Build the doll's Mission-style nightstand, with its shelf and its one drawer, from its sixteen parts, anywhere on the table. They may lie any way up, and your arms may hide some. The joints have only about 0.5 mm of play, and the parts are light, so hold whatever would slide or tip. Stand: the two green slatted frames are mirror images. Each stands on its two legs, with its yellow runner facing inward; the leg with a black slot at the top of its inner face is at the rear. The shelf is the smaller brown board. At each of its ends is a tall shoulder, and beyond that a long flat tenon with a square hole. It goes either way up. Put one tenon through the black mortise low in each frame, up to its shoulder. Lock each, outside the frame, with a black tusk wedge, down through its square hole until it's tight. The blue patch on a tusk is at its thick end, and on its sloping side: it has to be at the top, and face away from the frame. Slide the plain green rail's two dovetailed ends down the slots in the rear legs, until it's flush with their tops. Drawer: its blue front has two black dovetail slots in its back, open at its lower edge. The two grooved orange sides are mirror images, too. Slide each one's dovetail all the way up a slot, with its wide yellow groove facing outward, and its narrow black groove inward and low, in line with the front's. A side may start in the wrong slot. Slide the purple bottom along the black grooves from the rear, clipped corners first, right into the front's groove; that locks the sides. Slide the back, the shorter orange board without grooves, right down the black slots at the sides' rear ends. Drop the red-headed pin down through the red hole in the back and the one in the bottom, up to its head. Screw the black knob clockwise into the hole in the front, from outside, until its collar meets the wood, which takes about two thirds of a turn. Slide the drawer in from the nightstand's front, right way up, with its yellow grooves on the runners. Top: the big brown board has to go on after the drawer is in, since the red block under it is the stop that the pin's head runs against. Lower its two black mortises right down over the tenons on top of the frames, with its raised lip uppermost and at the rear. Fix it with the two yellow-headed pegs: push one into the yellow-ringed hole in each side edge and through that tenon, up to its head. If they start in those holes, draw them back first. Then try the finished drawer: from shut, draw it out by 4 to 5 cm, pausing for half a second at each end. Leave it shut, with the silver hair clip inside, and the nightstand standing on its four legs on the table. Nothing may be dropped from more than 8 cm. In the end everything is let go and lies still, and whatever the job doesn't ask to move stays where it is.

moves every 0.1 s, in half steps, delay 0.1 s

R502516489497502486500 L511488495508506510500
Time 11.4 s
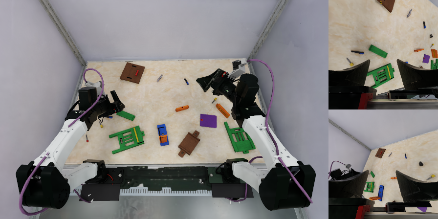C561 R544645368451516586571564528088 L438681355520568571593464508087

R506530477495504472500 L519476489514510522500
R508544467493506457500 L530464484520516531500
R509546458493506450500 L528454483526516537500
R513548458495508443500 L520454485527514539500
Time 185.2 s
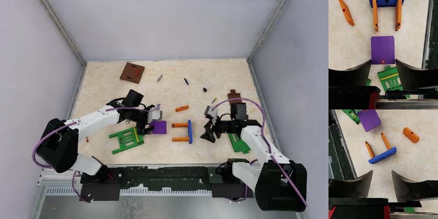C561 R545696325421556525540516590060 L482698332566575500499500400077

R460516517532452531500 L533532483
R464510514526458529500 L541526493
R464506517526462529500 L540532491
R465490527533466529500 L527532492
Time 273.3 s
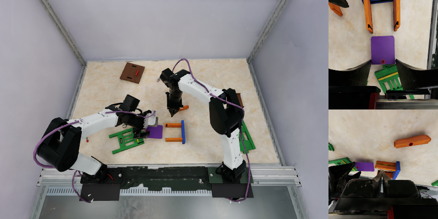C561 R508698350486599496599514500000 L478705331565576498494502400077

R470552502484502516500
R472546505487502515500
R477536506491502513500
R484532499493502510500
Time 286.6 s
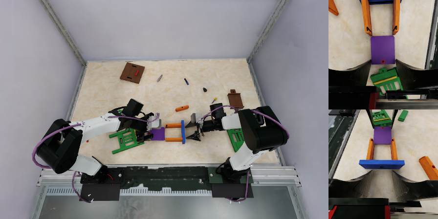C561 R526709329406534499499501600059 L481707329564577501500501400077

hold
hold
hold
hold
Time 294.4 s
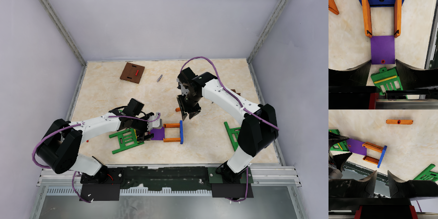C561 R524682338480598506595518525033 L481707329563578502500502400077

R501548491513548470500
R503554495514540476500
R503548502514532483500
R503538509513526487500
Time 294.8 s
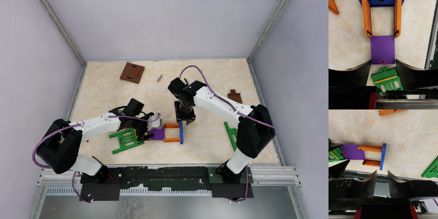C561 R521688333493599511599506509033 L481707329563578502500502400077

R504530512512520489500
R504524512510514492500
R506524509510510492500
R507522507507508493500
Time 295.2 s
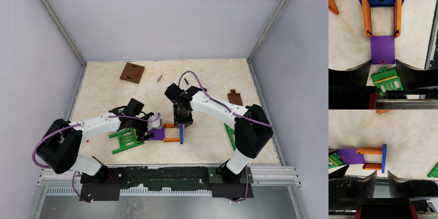C561 R520693331496599513600504502033 L481707329563578502500502400077

R507520507507508493500
R507518507507506493500
R508520506507506493500
R512516508507506493500
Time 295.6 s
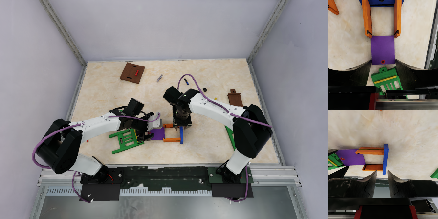C561 R519695330496599514600504502033 L481707329563578502500502400077

R512512511507506493500
R514506514507506493500
R514504514507506493500
R517506514506506492500
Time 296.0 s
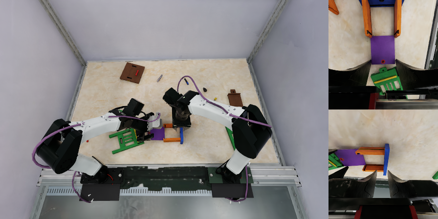C561 R518696330496599514600504501033 L481707329563578502500502400077

R518506512506504492500
R517504511506504492500
R513504509503504495500
R508500506
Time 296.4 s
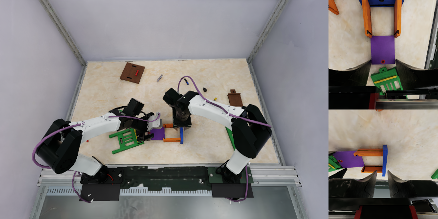C561 R519697331498599516600502501033 L481707329563578502500502400077

R505500503
hold
hold
hold
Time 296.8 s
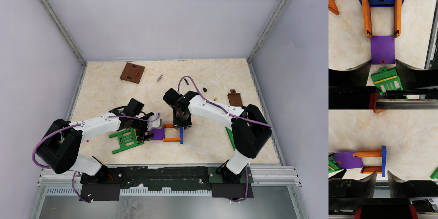C561 R520697331499599517600501500033 L481707329563578502500502400077

R502510501
R503520502
R505526503
R502520504
R498516506
R496512507502500504500
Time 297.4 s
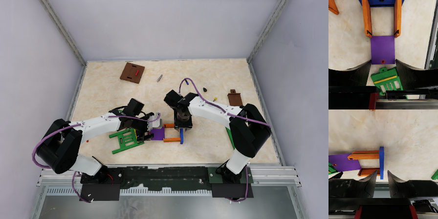C561 R521701331501599516600500499033 L481707329563578502500502400077

R497516505
R498518503
R498518503
R497512505
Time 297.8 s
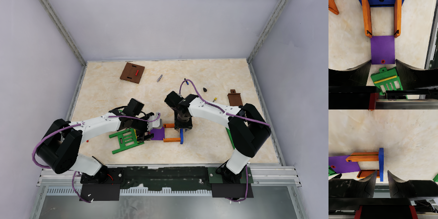C561 R521703331500599517600500498033 L481707329563578502500502400077

R497506505
R495500504
R496500502
hold
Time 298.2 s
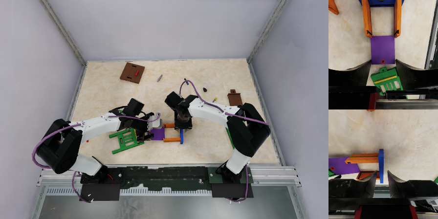C561 R521704332500598517600501498033 L481707329563578501500502400077

hold
hold
hold
hold
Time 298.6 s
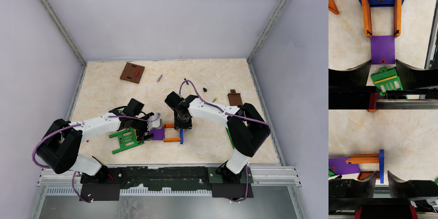C561 R521704332499598518600501498033 L481707329563578501500502400077

R498500499498498499473
R498500499498498499473
R498500499498498499481
R500498500500500500494
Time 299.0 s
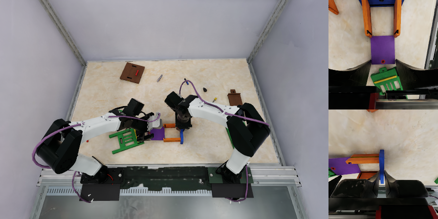C561 R521704332499598517600501498013 L481707329563578501500502400077

R500498500500500500494
R500498500500500500494
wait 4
L493500500
L487502501
L480502501
L476500503
L472500503
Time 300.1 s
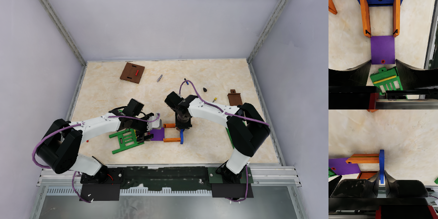C561 R521704332499598517600501498013 L480707328563577500500500400077

L469498503
R498498499500494500490 L476492503
R498498499500488500490 L487480506
R498498499500484500490 L492482504
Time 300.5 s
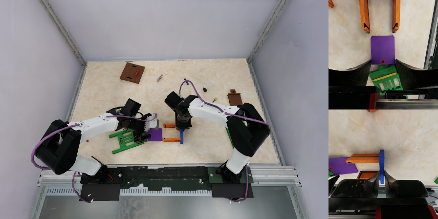C561 R521704332499598517600501499013 L477708328562578499500499400077

R497498501500480500490 L496482507
R496498499500480500490 L498484511
R494498498500478500490 L498486513
R494498501499488502490 L498484513506500499490
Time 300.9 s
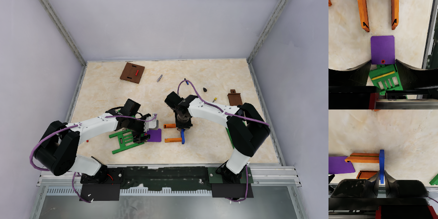C561 R522704332499598517600500507013 L476707327562579499500499400077

R494498501499496502490 L500484514506500499490
R494498501501504503490 L500484514506500499490
R496498502501508503490 L502486516507500497490
R496498502501508503515 L504488515507500497490
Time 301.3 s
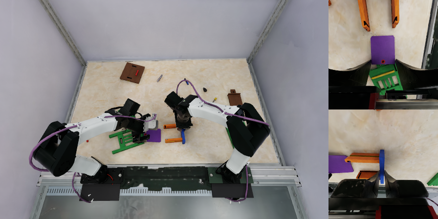C561 R522704332499599517600499509013 L476706327562579499499499400077

R496500502501508503515 L505490511
R494498501501506503514 L504494508
R494498501501506503500 L504496505
R494498501
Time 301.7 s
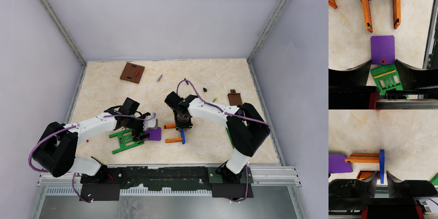C561 R522704332499599517600499508026 L476705329562578500499501400077

R496500502
hold
R497488501
R497478501
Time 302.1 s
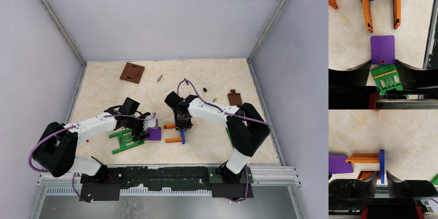C561 R521704332499599517600500506026 L476705329562578500499501400077

R497468501
R497460501
R498460499
R502466497
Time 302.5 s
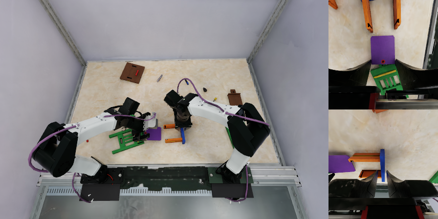C561 R521702332499599517600500505026 L476705329563578500499501400077

R502468497
R502466497
R498462499
R497458501504498505500
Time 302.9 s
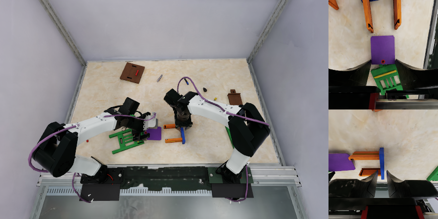C561 R522700332501599515600498505026 L476705329563578501499502400077

R497456501504498505500
R498462499504498505500
R498470499504498505500
R499476497
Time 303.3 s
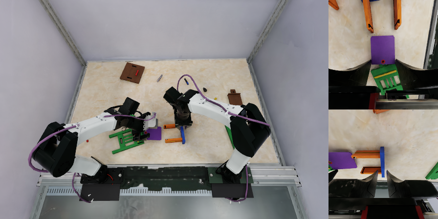C561 R521697332501599515600499505026 L476705329563578501499502400077

R498478499505498503500
R500478500505498503500
R499478502505498503500
R497480501505498503500
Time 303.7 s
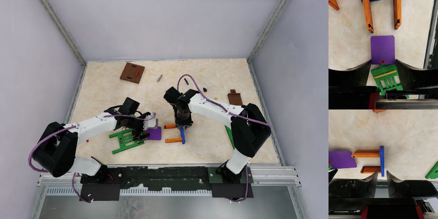C561 R521696332500599515600499505026 L476705329563578501499502400077

R497486501
R497494501
hold
hold
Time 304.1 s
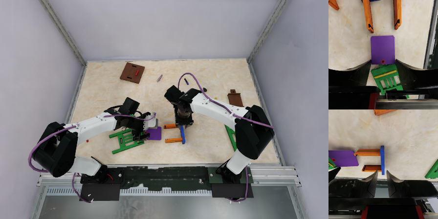C561 R521694332499599517600501505026 L476705329563578501499502400077

hold
hold
hold
hold
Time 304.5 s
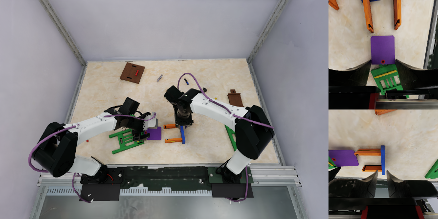C561 R521694332498598517600501506026 L476705329563578501499502400077

R502504501
R504480501500498500533 L504502491497494501490
R508454503501496503533 L509504482497488501490
R511448502508484510524 L514510478498484499490
R516452501515472517500 L519520472496484499490
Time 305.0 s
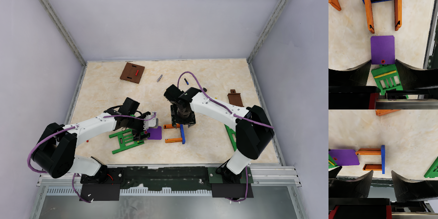C561 R521691332498598518600501507059 L477704329563577503501503400077

R519466496517462521500 L512522482494486501490
R521484495519458522500 L506516492496488502490
R514502500519456525500 L501512498497490501490
R507510504521454526500 L498512496496494502490
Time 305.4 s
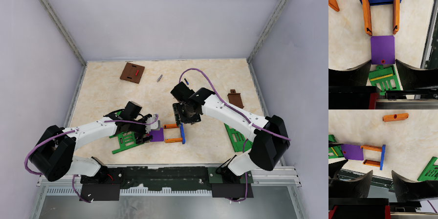C561 R524684331486596525597508522059 L479705326564577506506502400077

R502510508523452527500 L498514492
R497508512526450529500 L498514492
R494508513527450532500 L498512492
R493510510527448532500 L497512493
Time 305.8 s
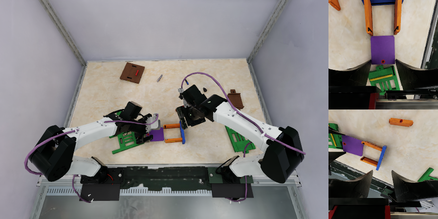C561 R527685331471591529590515541059 L479706326564577506508502400077

R492510509528448533500 L498508496
R489510509528448533500 L498506499
R487510508530446534500 L498506499
R487510508530446534500 L498504499
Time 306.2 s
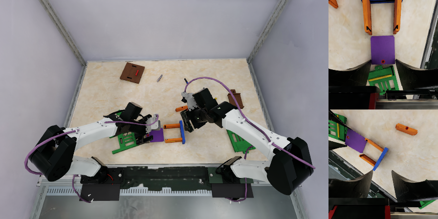C561 R529688331453583530576521561059 L479707326563577506508501400077

R486510507532444536500
R485510504532444536500
R484510502532444536500
R484510499533444537500
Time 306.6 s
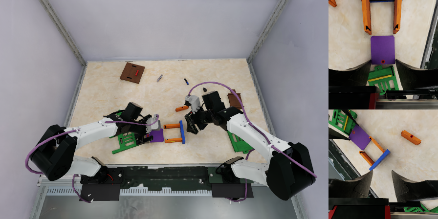C561 R530691331438574526559523577059 L479707326563578506508501400077

R484512499533444537500
R483516496533442537500
R484520494530442537500
R485526490530442537500
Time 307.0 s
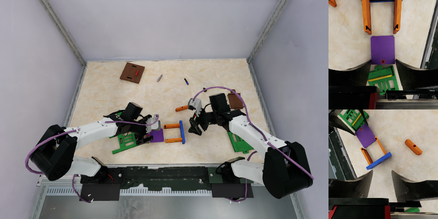C561 R531694332424562519538519590059 L479707326563578506508501400077

R485528487529444539500
R484528484531444540500
R482528483529446539500
R481528482529448539500
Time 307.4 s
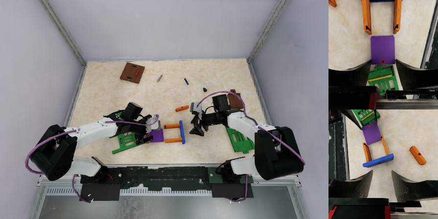C561 R531699332416553508518514597059 L479707326563578506508501400077

R478524483528454538500
R477518487524460536500
R480502494519472532500
R480498494513482528500
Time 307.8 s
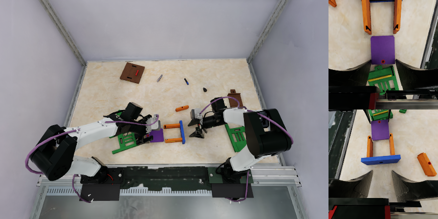C561 R529706330411544494496506600059 L479707326563578506508501400077

R479496491507490522500
R478498490501496520500
R479504491501498517500
R478508486496498517500
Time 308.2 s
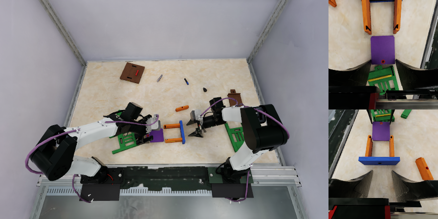C561 R528707332409541493492498600059 L479707326563578506508501400077

R478514478492496516500
R480512477490498515500
R482508476490498515500
R486502474488498514500
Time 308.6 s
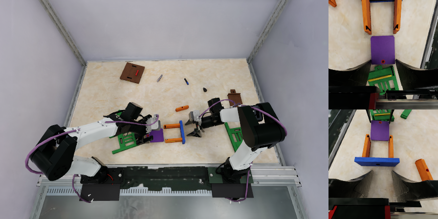C561 R526709333409541493491496600059 L479707326563578506508501400077

R490498476488498514500
R492498476488498514500
R492498476488498514500
R492498476488498514500
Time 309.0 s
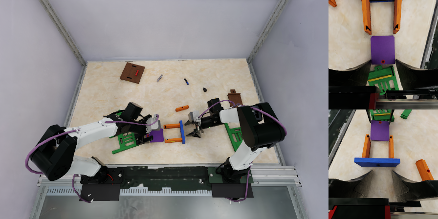C561 R526709332409540493491496600059 L479707326563578506508501400077

R491498477489498512500
R494496484493498510500
R496494492496500507500
R497496498
